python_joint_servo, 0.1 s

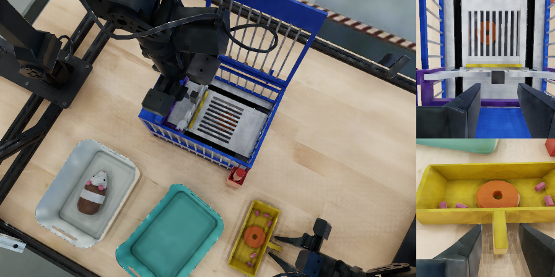R joints 37 97 14 40 26 23, -120 -170 19, -4 79 -61, 100 4 -1, 29. L joints 15 90 74 -59 3 12, 70 135 167, 1 -26 -97, -100 -3 0, 32. Camera -119 -3 732, 20 10 -97, 45 -89 0
right.servo_j([0.641, 1.688, 0.243, 0.692, 0.461, 0.405])
right.gripper.move(0.029)
left.servo_j([0.254, 1.564, 1.292, -1.038, 0.056, 0.205])
left.gripper.move(0.032)

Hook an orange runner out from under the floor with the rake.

right.servo_j([0.648, 1.680, 0.239, 0.682, 0.464, 0.404])
right.gripper.move(0.030)
